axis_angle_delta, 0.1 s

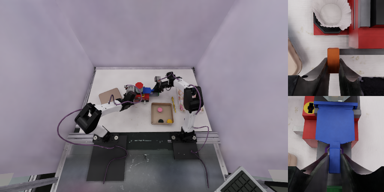R 393 -82 110, 1 90 -43, 100 -1 0, 16. L 311 130 67, 74 -1 -68, -2 -100 -1, 16. Camera -164 14 945, 51 -1 -86, 0 -100 1

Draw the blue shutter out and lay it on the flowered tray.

right position: -0.5 -1.5 0.1; rotation: -0.72 0.69 0.05 1.3; gripper: 0.0
left position: 0.2 0.0 0.4; rotation: -0.10 -0.99 0.08 1.5; gripper: 0.0
